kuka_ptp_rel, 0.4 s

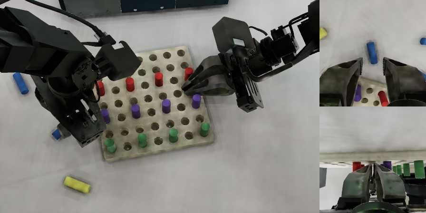R joints 9 43 20 73 61 -150, 342 -46 28, -16 82 -55, -98 -17 2, 2. L joints -33 19 36 16 41 9, 279 159 43, 2 21 -98, 81 57 13, 31. Camera -1 5 702, 42 0 -91, 0 -100 0

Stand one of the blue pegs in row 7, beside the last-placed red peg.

R: PTP_REL {A1 0.00, A2 -0.10, A3 0.04, A4 -0.03, A5 0.02, A6 0.07}
L: PTP_REL {A1 -0.04, A2 0.01, A3 -0.17, A4 -0.05, A5 0.13, A6 0.00}
L: GRIP(31.2)
